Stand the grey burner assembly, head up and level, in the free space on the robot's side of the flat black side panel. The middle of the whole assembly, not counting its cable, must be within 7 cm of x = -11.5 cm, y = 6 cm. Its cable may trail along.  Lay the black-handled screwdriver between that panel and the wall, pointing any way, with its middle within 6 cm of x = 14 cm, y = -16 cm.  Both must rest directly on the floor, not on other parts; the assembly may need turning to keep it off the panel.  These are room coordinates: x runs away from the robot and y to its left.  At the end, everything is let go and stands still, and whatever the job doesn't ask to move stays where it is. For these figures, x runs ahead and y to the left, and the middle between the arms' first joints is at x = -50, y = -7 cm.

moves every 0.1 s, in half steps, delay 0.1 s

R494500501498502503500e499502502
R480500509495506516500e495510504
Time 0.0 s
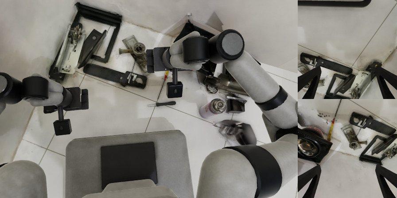C575 R525641316494595530401497490089e596604251 L447666285503600500401503488089e393609221

R458502514489512531500e490524505
R435500520484520547500e485538509
R420496529478526560500e476548511
R411486543476532570500e471556512
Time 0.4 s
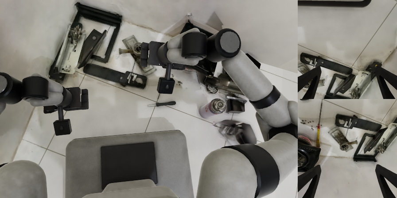C575 R513641320470593522405468504089e593610252 L447666285503600500401503488089e393609221

R412478560474538578500e464564512
R419470579472546584500e456568512
R434466603469554589500e450570511
R454474616469560589500e442572508
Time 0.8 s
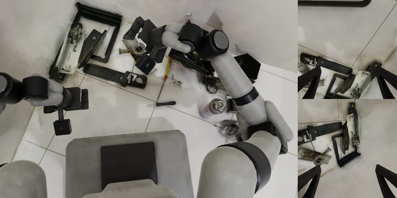C575 R496635335428566522445427541089e585622254 L447666285503600500401503488089e393609221

R481490630465568587500e437572505
R507516633462572582500e431570501
R532548632460576574500e427566499
R546584617456580565500e424560496
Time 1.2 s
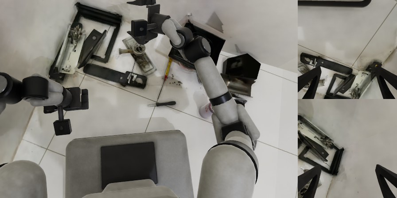C575 R497638363420529552520431569089e572635255 L447666285503600500401503488089e393609221

R552618593452578557500e423554494
R552644564449576546500e424546492
R547662535448572536500e424540492
R530664505448562529500e427532491
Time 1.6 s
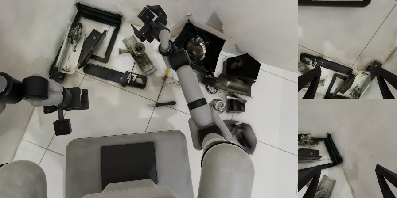C575 R508667377448531580574470560089e558645253 L447666285503600500401503488089e393609221

R517662480448554521500e433526493
R508646462451546514500e441520493
R497624453457536508500e449514494
R493598452465528506500e458510495
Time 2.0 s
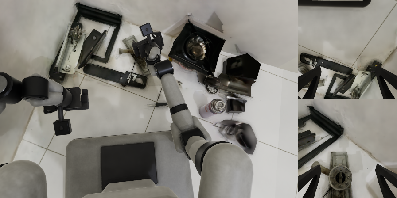C575 R511697371471555579592494538089e546649252 L447666285503600500401503488089e393609221

R492572461473520504500e469506497
R496542476485512502500e482504498
R503516492493506500500e493500500
R506504499
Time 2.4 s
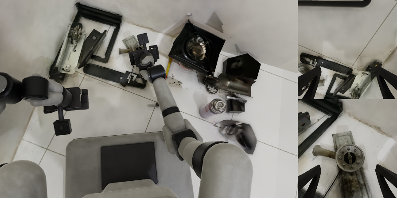C575 R509707365477563574595499530089e542651251 L447666285503600500401503488089e393609221

R504504500
R504502500
R506502502
R506502502
R504502500
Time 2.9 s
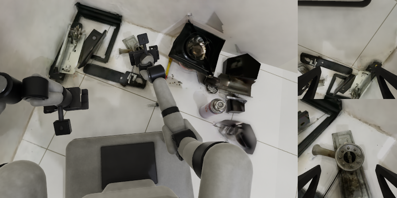C575 R510707365478564574596499529089e542651251 L447666285503600500401503488089e393609221

hold
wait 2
R500506504
R498514511
R496522521
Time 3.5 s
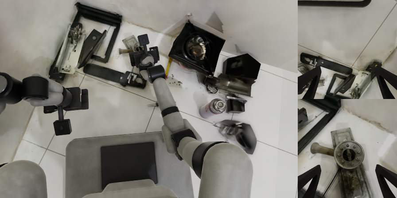C575 R510711364478566572596501528089e540649253 L447666285503600500401503488089e393609221

R496516536503500502500
R493512536
R489510531
R488508526
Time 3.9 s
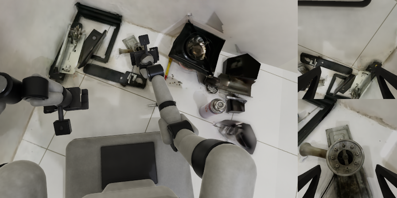C575 R510717369479566572596502527089e536644260 L447666285503600500401503488089e393609221

R489504521
R490498520
R489494517
R490488512504496500500
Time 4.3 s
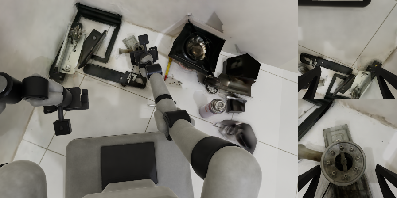C575 R510720371479566572596501526089e532638266 L447666285503600500401503488089e393609221

R489486510504496500500
R497492505503496499460
R501496503501498498460
R502496504503498499460
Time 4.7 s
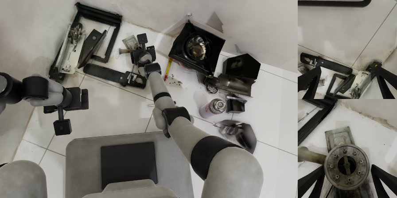C575 R509719372478565572596502528065e531637267 L447666285503600500401503488089e393609221

R502498504503498499460
R503498502501498498460
R500494504501500498460
R498492499
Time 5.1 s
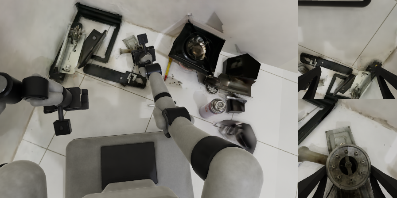C575 R509719372478565572596501529065e533638266 L447666285503600500401503488089e393609221

R497484501
R501468498
R507458493
R503446481e533550445
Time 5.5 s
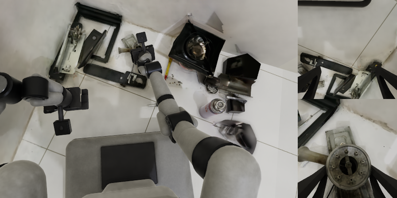C575 R508713371478566572596501529065e537642262 L447666285503600500401503488089e393609221

R501442469e525548442
R497456472
R497472479
R500486488
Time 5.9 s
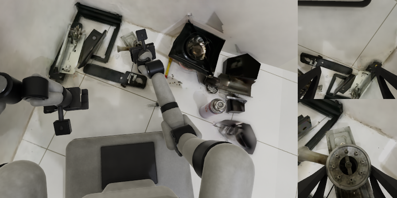C575 R508704366478566572596501529065e541649254 L447666285503600500401503488089e393609221

R499492497
R497496501
R496494502
R496494502
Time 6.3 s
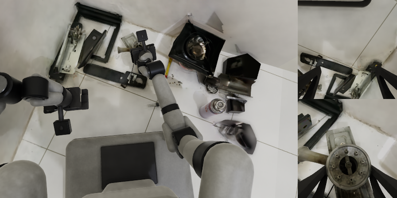C575 R508704365478566572596501528065e542649253 L447666285503600500401503488089e393609221

R496494502
R498494503
R499494502
R499496502
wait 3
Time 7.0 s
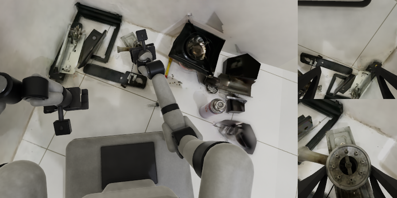C575 R508703366478565572596501528065e543650252 L447666285503600500401503488089e393609221

R497500486500496500490
R494498472500490500490
R489498447500482500490
R489504429498478499490
R489506431497480501490
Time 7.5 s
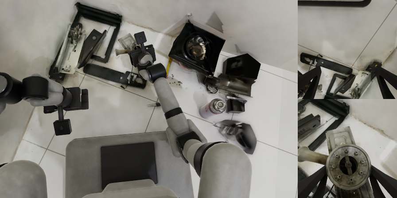C575 R505699358471563571592500538065e548652247 L447666285503600500401503488089e393609221

R490512430497480501490
R488508426498476499490
R485500424498474499490
R493500455498486499490e522506469
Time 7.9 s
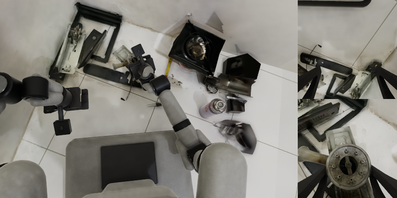C575 R501700344460565565585500553065e557654238 L447666285503600500401503488089e393609221

R491504454498486499490e519504470
R481500440500480500490
R481498433500476500490
R469506437500478500490
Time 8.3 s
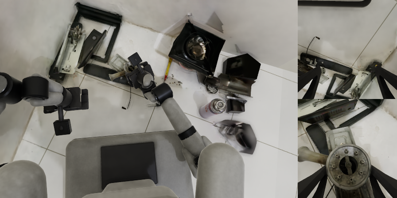C575 R498699333451565558577501563065e562654233 L447666285503600500401503488089e393609221

R456508446500478500490
R447506449502476501490
R446502458503478499490
R445502467503480499490
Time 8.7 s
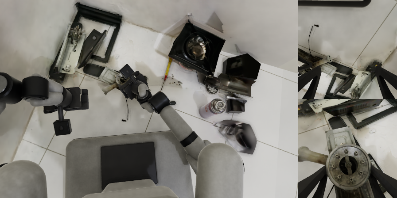C575 R488702322443566549567502575065e565653231 L447666285503600500401503488089e393609221

R438502470503480499490
R463500488503490499490
R460504489503490502490
R449514484503486502490
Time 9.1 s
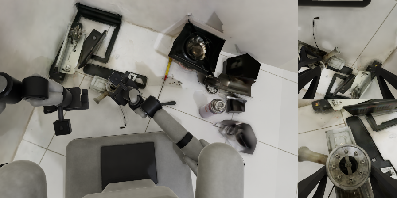C575 R479703317439565544559501581065e563653233 L447666285503600500401503488089e393609221

R444516476502486501490
R456528484502492501490
R468530501
R470530502502498501490
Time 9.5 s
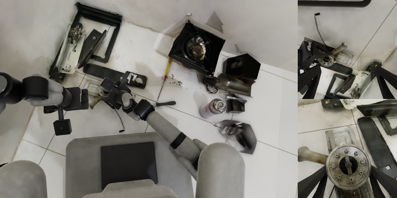C575 R470710313436566540554501584065e559654234 L447666285503600500401503488089e393609221

R473522497
R478516500
R485516502
R489518498
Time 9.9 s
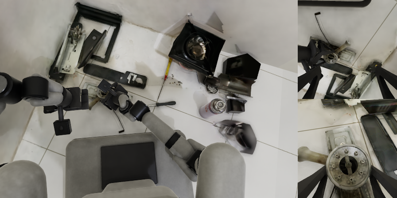C575 R467715313436566540553501585065e556655235 L447666285503600500401503488089e393609221

R489514498
R488510500
R490510501
R492510502
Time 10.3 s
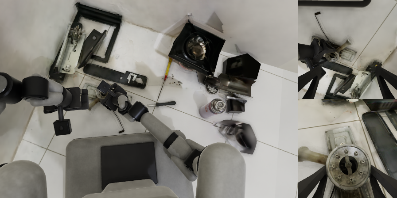C575 R466718313436566540553500585065e554655235 L447666285503600500401503488089e393609221

R493512500
R493506500501498503526
R496502500501498503526
R499500502500500500522
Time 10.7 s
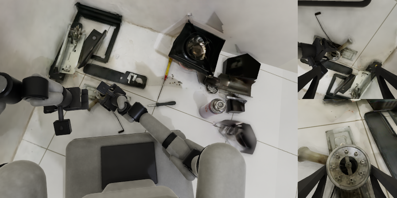C575 R465718312434564539552501585085e553655235 L447666285503600500401503488089e393609221

R503504499499500497505
R503504499
R503506499
R503504499
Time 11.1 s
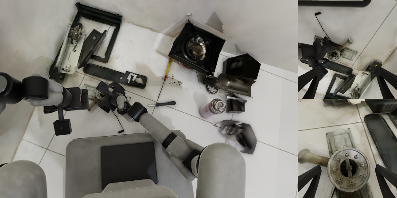C575 R464718313434564540552500586088e553655235 L447666285503600500401503488089e393609221

R503504499
R504506498
R501504498
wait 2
R501494498
R504486498
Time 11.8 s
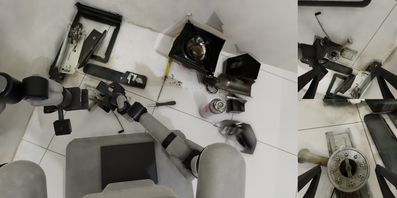C575 R465718313435565539552500585088e553655235 L447666285503600500401503488089e393609221

R509464494
R518454487
R540450483500496500500
R556454476498490499500
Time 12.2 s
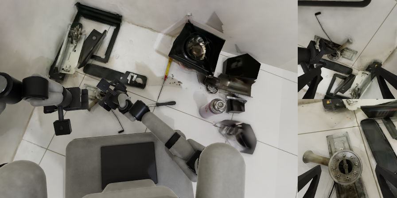C575 R468708312434564540552499586088e559653234 L447666285503600500401503488089e393609221

R573480483497484493500
R579498491497480491500
R578494505501482491500
R574496503500482493500
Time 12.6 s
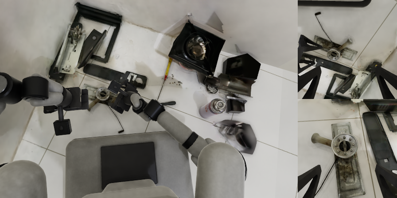C575 R483707309434569530541500591088e572647234 L447666285503600500401503488089e393609221

R568492501500478496500
R576496504502478494500
R548496502500488496500
R547496501500488496500
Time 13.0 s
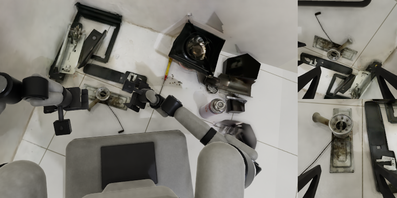C575 R496707309434572522529498596088e582639236 L447666285503600500401503488089e393609221

R554494497499482497500
R579498503500480493500
R551494506500488496500
R549502501499488494500
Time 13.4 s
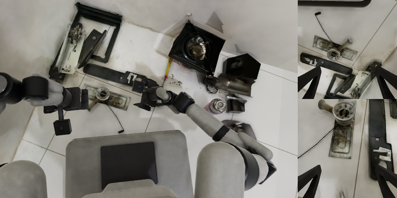C575 R506706309434574514517498598088e588633237 L447666285503600500401503488089e393609221

R558504495498480496500
R580508501500480493500
R582516502501480491500
R571522493501478491500
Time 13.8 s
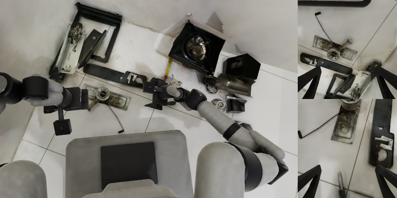C575 R518708307434575502503499600088e592628237 L447666285503600500401503488089e393609221

R570530490499478490500
R568528494501478491500
R567528495502478494500
R561526494502480494500
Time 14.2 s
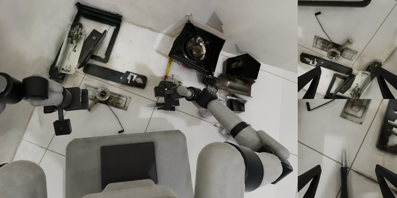C575 R532715304439579492486500599088e592627238 L447666285503600500401503488089e393609221

R542518498500488496500
R526514500501490498500
R524514503503490499500
R527514503501492498500
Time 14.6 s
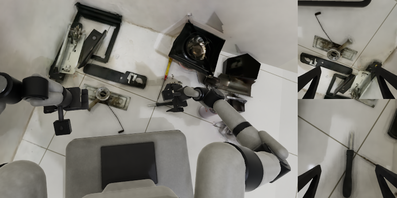C575 R540720303443581487479501598088e592628239 L447666285503600500401503488089e393609221

R521510501
R514506504503496499500
R512506503
R506502502502496501500
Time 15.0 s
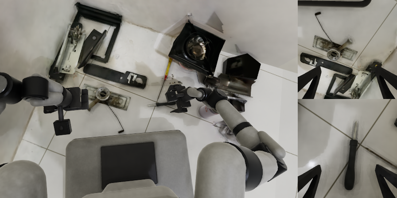C575 R543723302444581485476501597088e591629239 L447666285503600500401503488089e393609221

R507502504
R508506503
R509506504
R508504503
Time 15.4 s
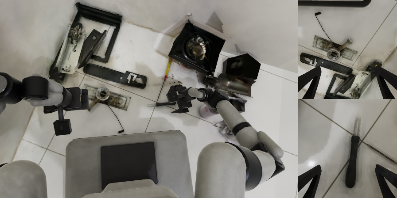C575 R545724302444581485476501597088e590630239 L447666285503600500401503488089e393609221

R503502502
hold
R498498503
R501496503
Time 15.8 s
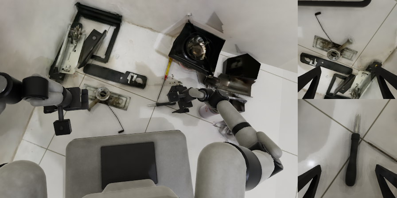C575 R545725302444581485476501597088e590630239 L447666285503600500401503488089e393609221

hold
hold
hold
hold
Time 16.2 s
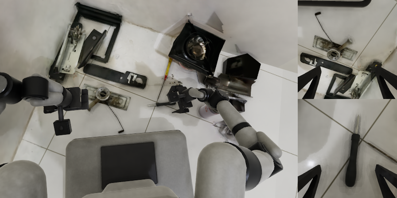C575 R545724302443581485475501597088e589630240 L447666285503600500401503488089e393609221

R501502506501498498482
R501504510501498498482
R501512513501500498468
R497518512500500500478
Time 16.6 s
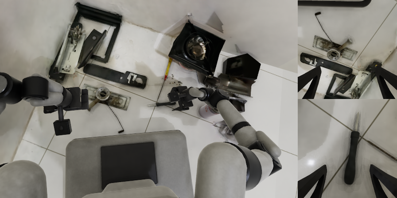C575 R546725304445582485475501597058e588631240 L447666285503600500401503488089e393609221

R496522507500500500489
R493520503
R494514501
R496510502
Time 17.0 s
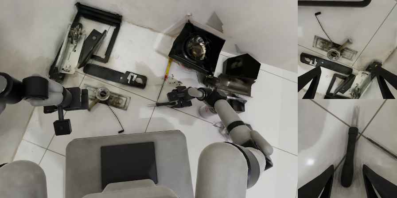C575 R546729305445582485474501597047e585634242 L447666285503600500401503488089e393609221

R498508499500500500460
R497506498499500502460
R497504498499500502469
R498504496498500499484
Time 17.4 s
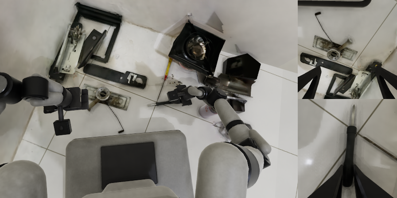C575 R546729306445582486474500597017e585634243 L447666285503600500401503488089e393609221

R497506493498500499484
R497504493500500500484
R498494496
R498484496
R495458511
